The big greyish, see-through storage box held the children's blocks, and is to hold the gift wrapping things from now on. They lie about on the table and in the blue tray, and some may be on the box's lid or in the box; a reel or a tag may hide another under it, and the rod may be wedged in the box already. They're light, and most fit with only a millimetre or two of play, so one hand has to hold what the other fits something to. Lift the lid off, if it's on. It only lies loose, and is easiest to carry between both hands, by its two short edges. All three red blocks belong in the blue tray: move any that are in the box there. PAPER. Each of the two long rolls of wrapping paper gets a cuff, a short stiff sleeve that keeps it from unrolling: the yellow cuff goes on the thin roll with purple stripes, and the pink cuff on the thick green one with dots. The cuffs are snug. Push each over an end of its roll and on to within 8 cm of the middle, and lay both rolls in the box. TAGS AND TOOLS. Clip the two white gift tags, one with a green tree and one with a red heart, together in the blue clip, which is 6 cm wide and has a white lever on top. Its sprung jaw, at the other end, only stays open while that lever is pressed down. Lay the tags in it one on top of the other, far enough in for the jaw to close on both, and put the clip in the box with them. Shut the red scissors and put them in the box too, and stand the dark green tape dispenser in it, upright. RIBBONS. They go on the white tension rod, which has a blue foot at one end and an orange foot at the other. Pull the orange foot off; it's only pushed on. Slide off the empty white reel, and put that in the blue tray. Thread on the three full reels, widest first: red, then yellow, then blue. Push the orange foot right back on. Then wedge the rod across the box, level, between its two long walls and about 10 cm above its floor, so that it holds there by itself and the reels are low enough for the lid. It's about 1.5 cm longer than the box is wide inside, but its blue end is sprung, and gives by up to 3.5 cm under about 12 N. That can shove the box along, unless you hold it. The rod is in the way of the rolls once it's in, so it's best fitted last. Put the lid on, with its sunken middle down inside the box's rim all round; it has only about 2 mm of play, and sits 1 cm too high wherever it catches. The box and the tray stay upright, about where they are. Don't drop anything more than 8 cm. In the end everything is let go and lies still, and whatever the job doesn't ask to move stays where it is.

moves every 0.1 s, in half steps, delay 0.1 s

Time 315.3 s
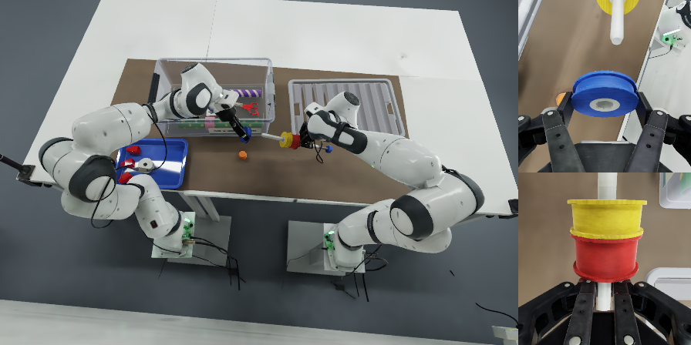C567 R545764398461592500495498600017e608656295 L490741396554580475527455415069e385658320

L552484504501506486490
L532482504499506488490
L522474502499504488490
L520472501499504488490
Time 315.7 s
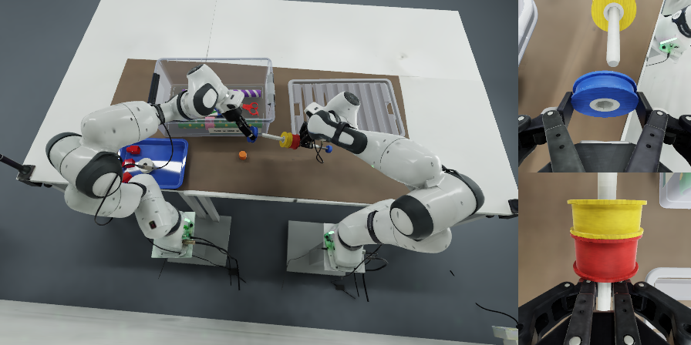C567 R545764398461592500495498600017e608656295 L495743397555580475527455415069e388657322

L520472497499504488490
L516476495499504490490
L510484493500504494490
L504492494
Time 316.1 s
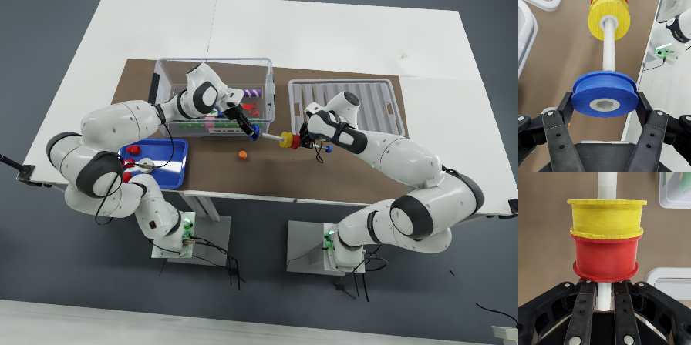C567 R545764398461592500495498600017e608656295 L497740398559577475524454414069e388657322

L500496494
L500498494
hold
hold
